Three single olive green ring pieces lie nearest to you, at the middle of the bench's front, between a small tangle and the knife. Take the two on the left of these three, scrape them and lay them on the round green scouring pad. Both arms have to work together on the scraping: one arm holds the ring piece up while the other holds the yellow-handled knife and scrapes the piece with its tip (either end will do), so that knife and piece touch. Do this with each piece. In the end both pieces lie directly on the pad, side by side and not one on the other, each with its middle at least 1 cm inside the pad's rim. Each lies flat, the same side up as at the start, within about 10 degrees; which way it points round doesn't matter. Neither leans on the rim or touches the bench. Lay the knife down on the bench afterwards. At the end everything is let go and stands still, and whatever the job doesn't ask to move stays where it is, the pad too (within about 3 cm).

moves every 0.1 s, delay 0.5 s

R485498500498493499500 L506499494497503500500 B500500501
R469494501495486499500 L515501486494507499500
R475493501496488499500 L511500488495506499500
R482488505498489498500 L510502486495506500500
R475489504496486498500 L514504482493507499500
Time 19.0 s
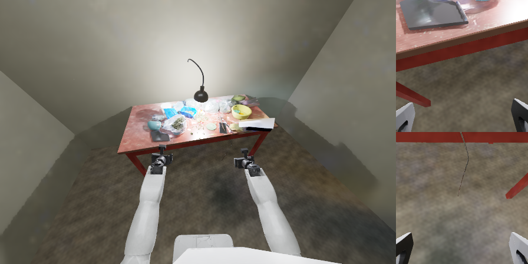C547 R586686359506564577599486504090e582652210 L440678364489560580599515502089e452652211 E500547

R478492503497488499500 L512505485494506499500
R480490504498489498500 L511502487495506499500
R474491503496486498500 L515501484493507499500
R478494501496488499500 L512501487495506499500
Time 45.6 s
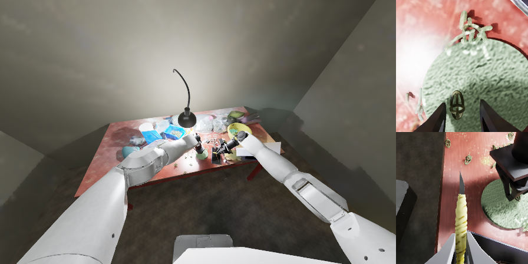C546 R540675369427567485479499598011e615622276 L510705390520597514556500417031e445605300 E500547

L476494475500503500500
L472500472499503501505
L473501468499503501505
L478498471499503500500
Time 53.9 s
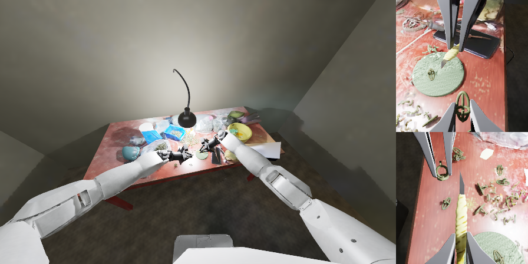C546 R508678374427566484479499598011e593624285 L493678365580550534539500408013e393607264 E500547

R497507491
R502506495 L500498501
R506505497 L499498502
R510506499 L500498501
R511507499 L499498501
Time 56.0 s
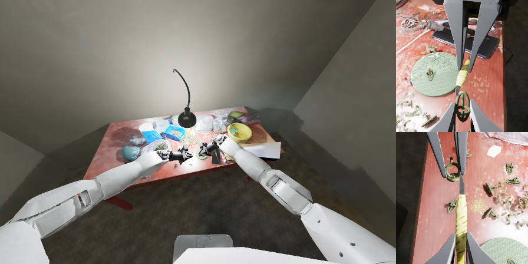C546 R506683369426566486480499598011e594626282 L493678365580550533538500408013e393607264 E500547

R502503496 L500498502
R501502496 L499498501
R501502496 L499498501
R501502496 L500498501
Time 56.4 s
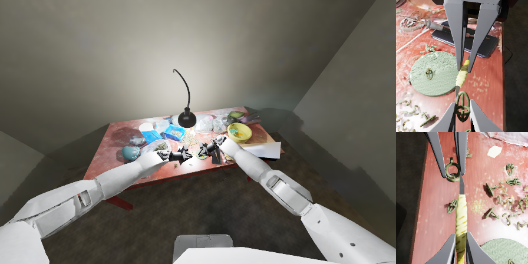C546 R506684369426566486480498598011e594627281 L493679364580550533538500408013e393607264 E500547

R501502496 L500498501
R501501496 L500498501
R501501497 L500498501
R500501497 L500498501
R500501498 L500498502
L500498502
L499498502
L499498502
L499498502
L499498501
L499498501
L500498501
L500498501
R505503500 L500498501
R510506501
R523502502 L500498501
R534496503 L499498501
R537489512502503500491 L501502494
R537479516503503501491 L510512495495501505500
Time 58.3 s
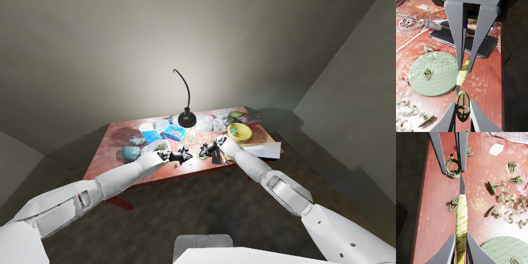C546 R507685368426566486479498598011e595627281 L494679364580550532538499407013e393607264 E500547

R534471516503503502491 L516515502493498510500
R531469514503503502491 L522514506493498511500
R533472512503503501491 L527507510495499510500
R534472512503503501491 L525506512495499511500
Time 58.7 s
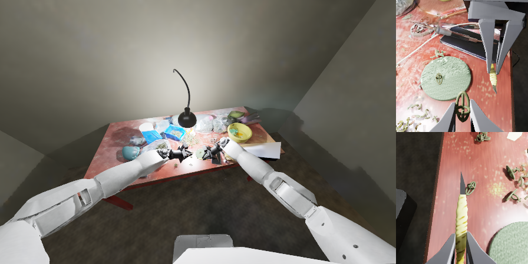C546 R518690364429567480476503597011e599627279 L493675368580549536540502408013e394607265 E500547

R534472512503503501491 L521509512495498511500
R520480512503504501491 L524513512493498513500
R507487512503503501491 L528516513491497516500
R499490510503503502491 L533516514491497516500
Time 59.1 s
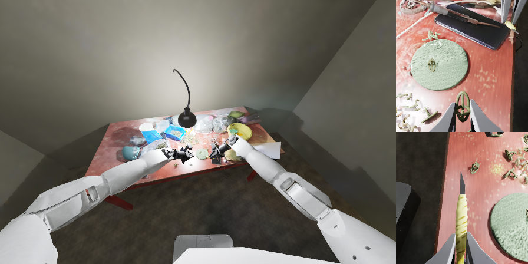C546 R530682365428567480475502597011e609624277 L498683369570564532543498410013e399608270 E500547

R494489510503502502491 L537512517492498515500
R495489510503502502491 L529516512492498516500
R495488512503502502491 L521521508491497517500
R496492508 L513524503492497515500
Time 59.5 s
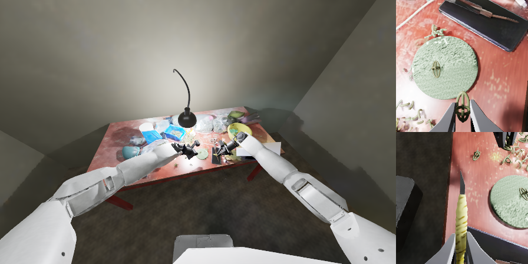C546 R542677367429568482477502597011e615622276 L504689375553580528549498413013e410609280 E500547

R497493506 L507525500493498514500
R499495504 L505520497495499508500
R501498502 L503515497498500503500
R501499501 L500511497
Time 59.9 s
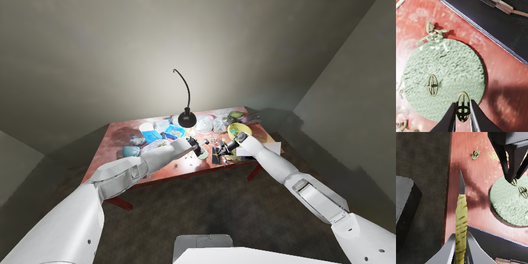C546 R541678367428567482478502597011e616622276 L513696382533592520554499416013e428609291 E500547

L498510497
L500507495499500500519e501496502
L501505495499501500519e500496503
L501501498499501500512
